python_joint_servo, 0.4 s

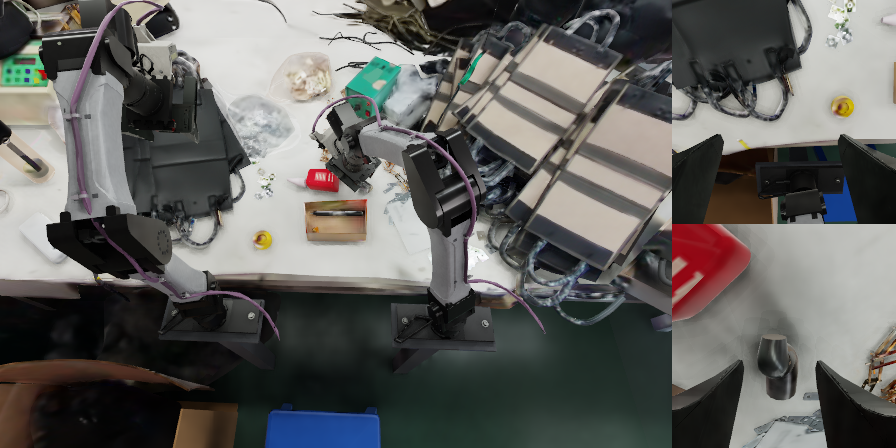R joints 32 114 80 -37 5 -20, 364 -71 28, 32 9 -94, 74 -64 20, 53. L joints 11 86 110 -87 6 11, 276 303 300, 45 -2 -89, -3 -100 1, 87. Camera -198 -39 838, 47 3 -88, 4 -100 -2
right.servo_j([0.552, 1.991, 1.391, -0.645, 0.091, -0.356])
right.gripper.move(0.053)
left.servo_j([0.190, 1.498, 1.917, -1.526, 0.100, 0.189])
left.gripper.move(0.087)

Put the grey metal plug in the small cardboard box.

right.servo_j([0.552, 1.992, 1.374, -0.622, 0.091, -0.356])
right.gripper.move(0.046)
